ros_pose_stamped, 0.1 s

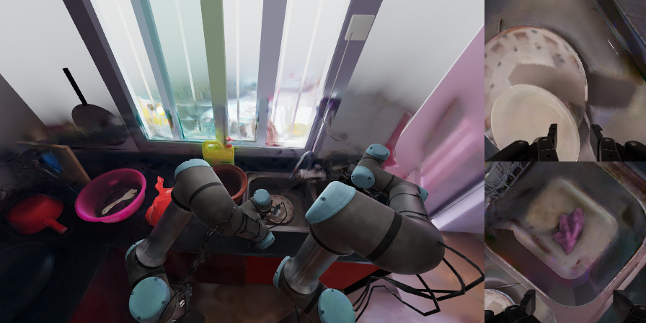R 481 -509 301, -1 0 -100, -76 -65 1, 87. L 499 -123 60, 27 -16 -95, -81 50 -31, 41. Camera -99 0 1113, 70 3 -72, 5 -100 1
right_pose: {position: {x: 0.4807, y: -0.5090, z: 0.3005}, orientation: {x: 0.908, y: -0.420, z: -0.002, w: 0.002}}
right_gripper: {position: 0.0867}
left_pose: {position: {x: 0.4995, y: -0.1228, z: 0.0603}, orientation: {x: -0.479, y: 0.864, z: -0.137, w: 0.078}}
left_gripper: {position: 0.0409}

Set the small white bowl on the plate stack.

right_pose: {position: {x: 0.4807, y: -0.5091, z: 0.3005}, orientation: {x: 0.908, y: -0.420, z: -0.002, w: 0.002}}
right_gripper: {position: 0.0876}
left_pose: {position: {x: 0.5003, y: -0.1235, z: 0.0621}, orientation: {x: -0.479, y: 0.864, z: -0.136, w: 0.076}}
left_gripper: {position: 0.0013}
